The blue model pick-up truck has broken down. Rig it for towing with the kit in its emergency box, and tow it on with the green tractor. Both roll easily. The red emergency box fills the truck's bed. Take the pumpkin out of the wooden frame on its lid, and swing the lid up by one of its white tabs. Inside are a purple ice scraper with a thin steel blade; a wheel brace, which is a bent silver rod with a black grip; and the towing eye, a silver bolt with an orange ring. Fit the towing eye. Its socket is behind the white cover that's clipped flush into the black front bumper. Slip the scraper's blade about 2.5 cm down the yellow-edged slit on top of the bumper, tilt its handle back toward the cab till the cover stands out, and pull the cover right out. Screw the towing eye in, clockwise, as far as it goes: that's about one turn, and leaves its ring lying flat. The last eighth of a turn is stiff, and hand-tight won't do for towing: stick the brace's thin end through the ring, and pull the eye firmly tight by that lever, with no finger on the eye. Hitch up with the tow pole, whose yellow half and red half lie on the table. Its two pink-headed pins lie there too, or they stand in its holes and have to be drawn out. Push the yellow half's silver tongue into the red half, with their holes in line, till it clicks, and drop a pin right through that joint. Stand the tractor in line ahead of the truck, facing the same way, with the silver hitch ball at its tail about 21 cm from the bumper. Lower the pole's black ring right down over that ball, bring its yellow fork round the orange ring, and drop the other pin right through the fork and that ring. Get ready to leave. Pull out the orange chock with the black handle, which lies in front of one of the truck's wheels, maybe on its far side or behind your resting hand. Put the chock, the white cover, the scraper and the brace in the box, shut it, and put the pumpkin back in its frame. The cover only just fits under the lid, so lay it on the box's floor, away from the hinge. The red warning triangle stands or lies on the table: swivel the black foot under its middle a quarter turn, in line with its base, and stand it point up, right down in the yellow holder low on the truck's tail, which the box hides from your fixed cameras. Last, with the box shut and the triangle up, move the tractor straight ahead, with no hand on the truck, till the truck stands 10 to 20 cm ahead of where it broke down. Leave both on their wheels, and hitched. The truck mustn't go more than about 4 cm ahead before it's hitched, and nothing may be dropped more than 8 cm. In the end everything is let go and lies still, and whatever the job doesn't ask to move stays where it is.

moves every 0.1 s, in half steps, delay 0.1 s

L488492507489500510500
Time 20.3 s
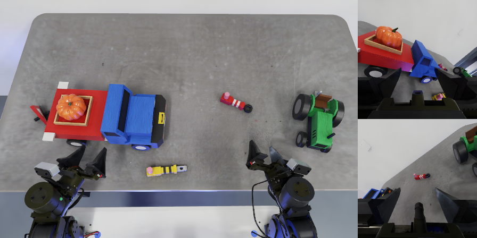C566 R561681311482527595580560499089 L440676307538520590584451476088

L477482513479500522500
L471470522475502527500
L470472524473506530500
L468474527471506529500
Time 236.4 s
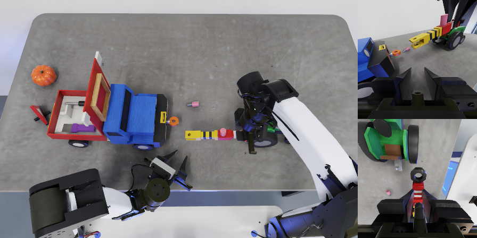C566 R543679318488599499498498400018 L504696307550534579584504445034

R496512538499504502490
R503522543501506503490
R501526549503504502490
R499520545506502502490
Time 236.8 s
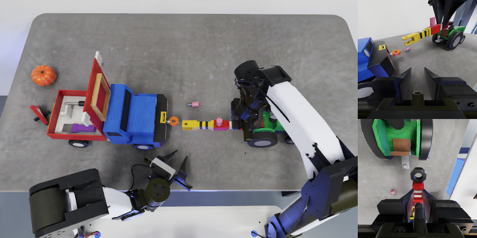C566 R541681325486599496496496400018 L504696307550534579584504445034

R500516536505502503490
R501514532
R504510524
R502512516
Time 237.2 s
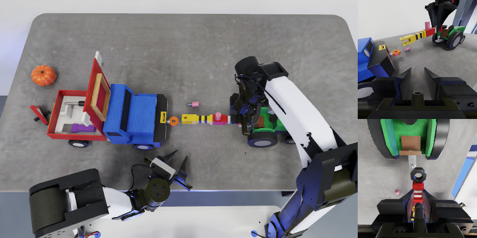C566 R541684330483599497495497400018 L504696307550534579584504445034

R502516511503504499490
R501520510
R502520508
R503520509504504498490
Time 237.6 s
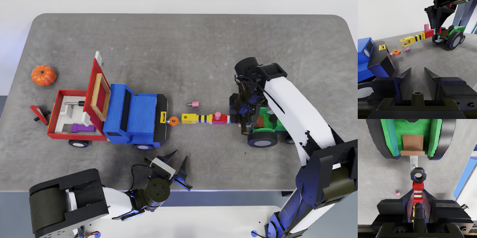C566 R541686331483598498495497400018 L504696307550534579584504445034

R504516508
R503508509
R503504509
R504502508
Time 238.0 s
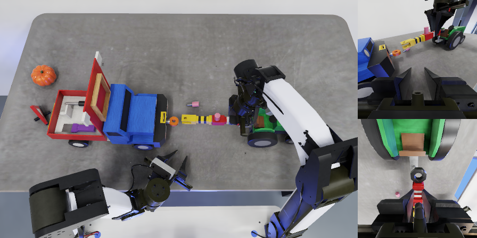C566 R541688331483598498495497400018 L504696307550534579584504445034

R504502508
R504502508
R504502505
R502502504
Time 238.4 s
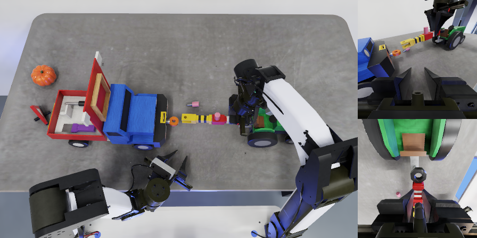C566 R541688332483599499494498400018 L504696307550534579584504445034

hold
hold
hold
R501506503499498504490
R501512506498494511490
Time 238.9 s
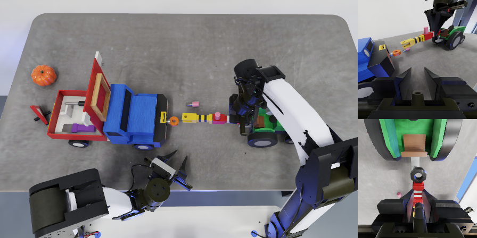C566 R541688332483599500493499400018 L504696307550534579584504445034

R498510503499494509490
R496510502499492509490
R493510503500490512490
R494508501500492512490
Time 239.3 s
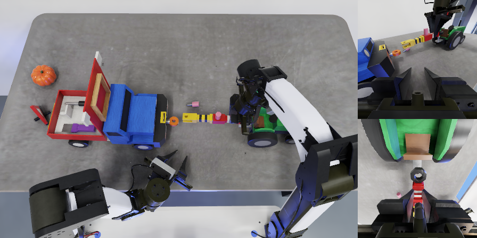C566 R542690333479598499496498400018 L504696307550534579584504445034

R497504501500496507490
R496500499
R494500498
R496500499
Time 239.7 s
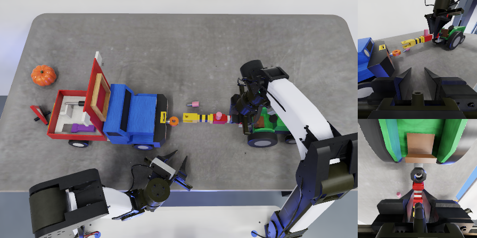C566 R542691333476597499497498400018 L504696307550534579584504445034

R496500499
R497500498
hold
hold
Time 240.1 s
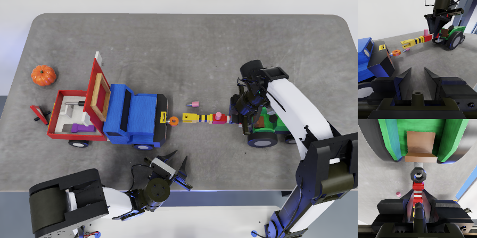C566 R541691333475597498498498400018 L504696307550534579584504445034

hold
hold
R497498501500498500490
R496498499
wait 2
R502508501
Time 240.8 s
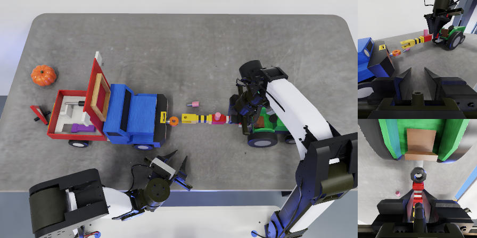C566 R541691333475597498499498400018 L504696307550534579584504445034

R500518500
R500516500
R502514501
R501514503
R499516502
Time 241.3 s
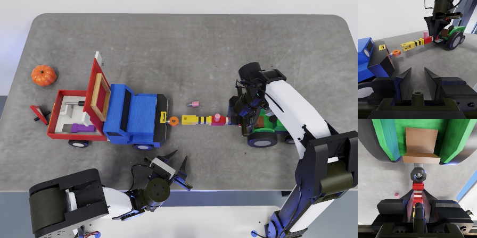C566 R541694333475597498499498400018 L504696307550534579584504445034

R500516500
R500516500
R499516502
R501512503
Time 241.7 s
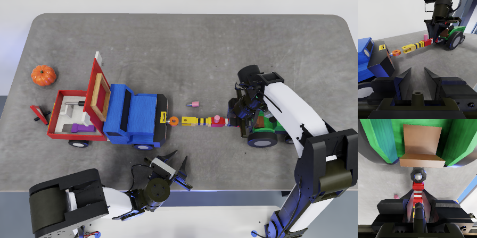C566 R541696333475597498499498400018 L504696307550534579584504445034

R500506500
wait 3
R496500499501498503490
R488498500500496507490
R484498499501496510490
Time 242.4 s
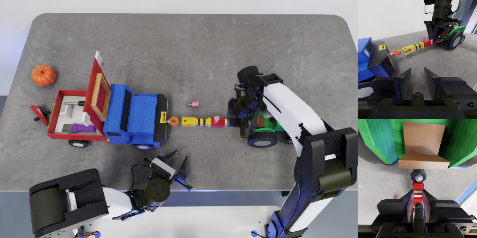C566 R541697333474597498499498400018 L504696307550534579584504445034

R488498500500498507490
R493500500
hold
hold
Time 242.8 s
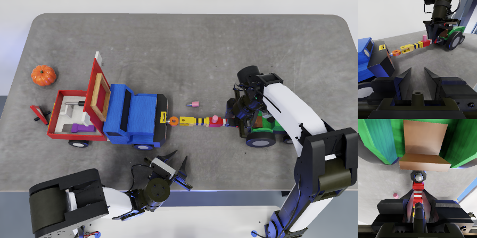C566 R539697333471596498500498400018 L504696307550534579584504445034

R496502499
R493502500
R491502499
R490502501501500498490
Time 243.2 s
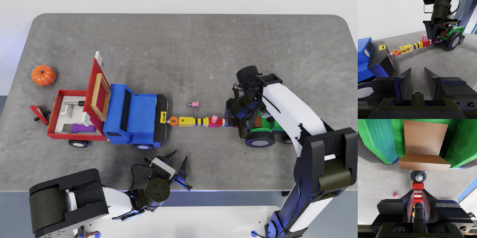C566 R538697333471596498501498400018 L504696307550534579584504445034

R490502501501500496490
R490502501
R490502501
R492502502498502496490
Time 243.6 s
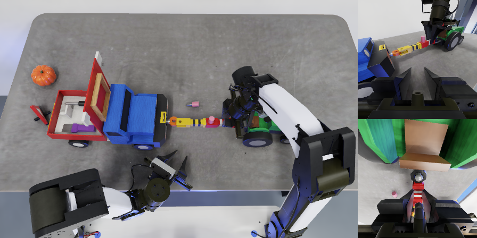C566 R536697333472596498502499400018 L504696307550534579584504445034

R487502501
R487502501
R487502501
R487502501
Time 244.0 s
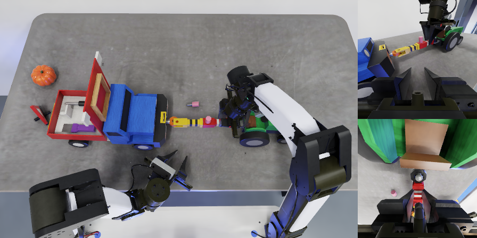C566 R533697333473596498503498400018 L504696307550534579584504445034

R487502501
R487500501
R492500502
hold
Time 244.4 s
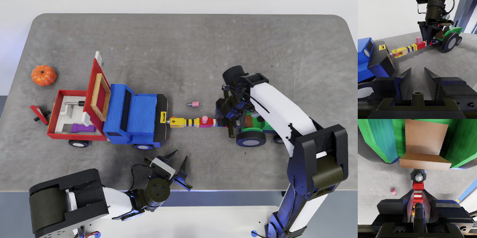C566 R531697333473596498503498400018 L504696307550534579584504445034

hold
hold
hold
R502500501500504500490
R501500503500506500490
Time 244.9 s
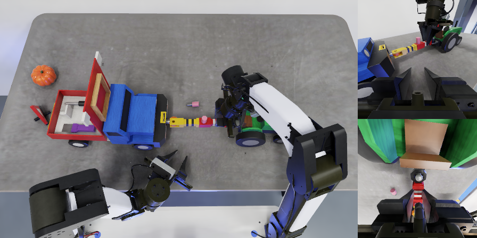C566 R531697333473596498502498400018 L504696307550534579584504445034

hold
hold
hold
hold
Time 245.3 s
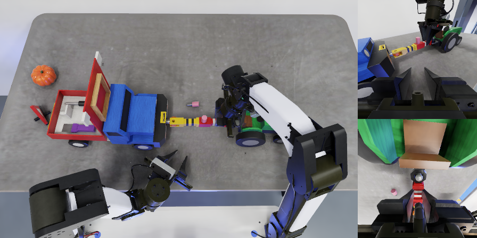C566 R531697333473596498500498400018 L504696307550534579584504445034

R502500501500502500517
R500500500500502500517
R500500500500500500513
R503500499
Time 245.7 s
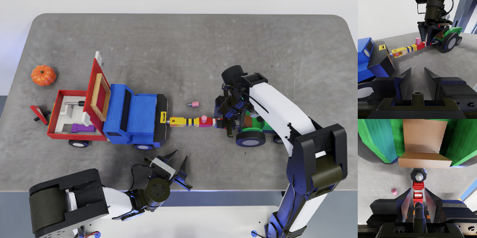C566 R530697334473596498499498400033 L504696307550534579584504445034

hold
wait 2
R508480498 L480492487507500493500
R514458500 L461484472514502485500
R516442501 L474482481513500487500
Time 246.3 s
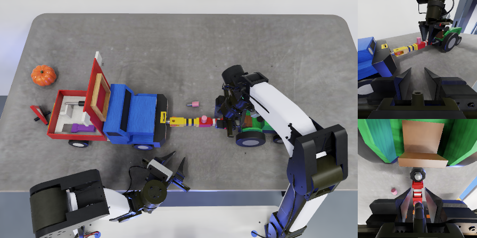C566 R531695333473596498499498400033 L501696306551531580583504445034

R517442499 L495482497507500493500
R502470523492502504500 L500492500
R484496549486504510500
R479512558483504511500
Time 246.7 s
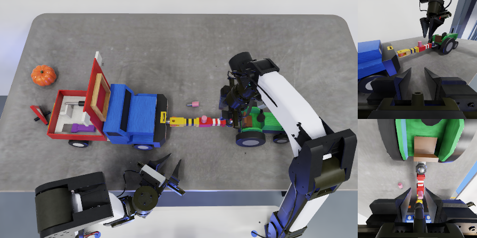C566 R532686338471596497498497400033 L499694304553526581584502445034

R475518553482502512500
R470520552483502515500
R470524545484502513500
R482516524487500508500
